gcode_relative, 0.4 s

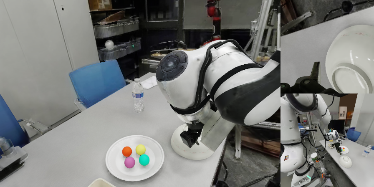R 442 -62 138, -13 -55 -83, 35 75 -55, 88. Camera 361 412 519, 51 -73 -45, -84 -55 -7

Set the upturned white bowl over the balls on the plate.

G91 G1 X34.3 Y-35.4 Z6.6 A14.4 B-2.5 C2.6 S87.6
